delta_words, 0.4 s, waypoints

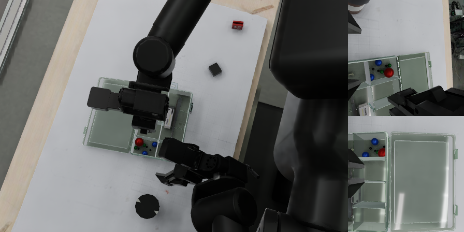R -62 1014 221, 0 100 0, 19 0 98, 16. L -20 1028 122, -62 76 18, 32 4 95, 67. Camera 1103, 0 97 23, 100 0 0

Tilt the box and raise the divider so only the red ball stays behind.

R left 9 down 15 near 27 tipaway 1 close 1 L left 1 down 5 away 9 tipaway 3 ccw 7 tipleft 4 open 1
